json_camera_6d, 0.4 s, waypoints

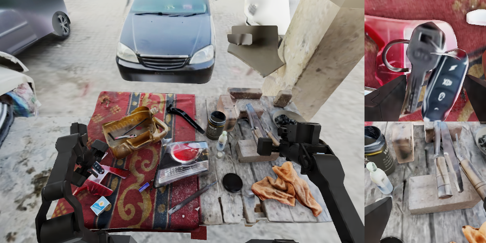R 360 83 719, 0 -13 99, 100 5 1, 86. L -376 197 788, -12 53 84, 38 -76 53, 49. Camera 851, 3 -66 -75
{"right": {"position": [0.360, 0.083, 0.719], "rotation": [0.055, -0.991, -0.126, 0.998, 0.054, 0.009], "gripper": 0.086}, "left": {"position": [-0.376, 0.197, 0.788], "rotation": [-0.918, -0.383, 0.107, 0.379, -0.760, 0.528], "gripper": 0.049}}

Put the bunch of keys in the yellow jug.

{"right": {"position": [0.360, 0.083, 0.719], "rotation": [0.054, -0.990, -0.126, 0.999, 0.054, 0.008], "gripper": 0.086}, "left": {"position": [-0.316, 0.048, 0.799], "rotation": [-0.705, -0.682, 0.193, 0.707, -0.658, 0.258], "gripper": 0.038}}
